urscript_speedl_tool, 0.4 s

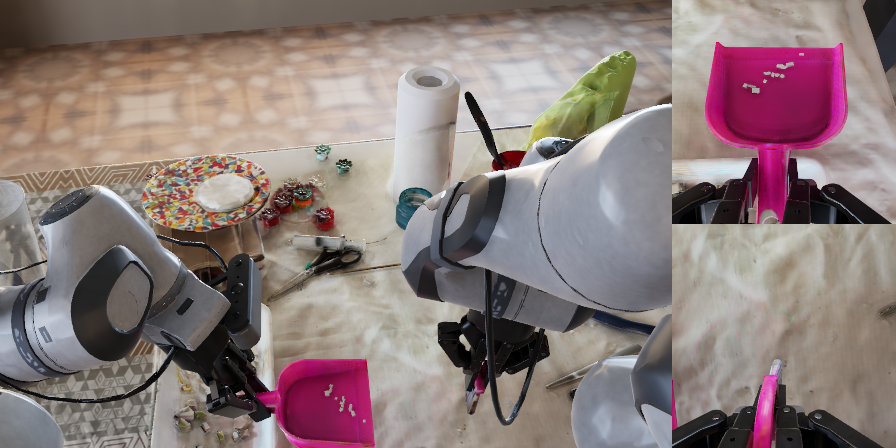R 170 788 669, -13 99 7, 99 14 -4, 11. L -94 818 658, 49 87 -1, 5 -3 -100, 27. Camera 887, 0 63 77, 100 0 0

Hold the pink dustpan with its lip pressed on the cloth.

speedl(in_tool([0.075, 0.008, 0.024, 0.41, -0.03, -0.14]), a=5) # right
rq_move(254) # right
speedl(in_tool([-0.112, -0.028, -0.071, -0.03, -0.06, 0.04]), a=5) # left
rq_move(254) # left
